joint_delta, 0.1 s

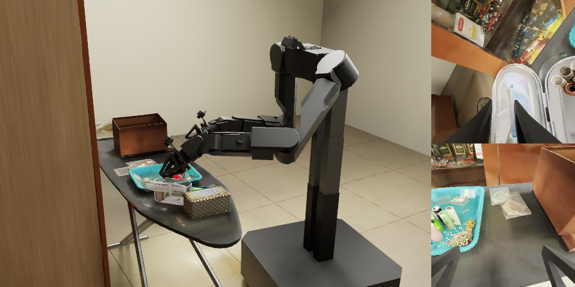R joints 3 5 -2 -104 -6 -1 32, 449 -239 107, 93 -2 -36, -3 -100 -2, 99. L joints 50 -19 -53 61 8 -2 -43, 674 160 138, 82 1 -57, -44 -63 -64, 26. Camera 1033 1686 823, -32 -88 -34, -94 34 0

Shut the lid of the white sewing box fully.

L507499502480501497517499
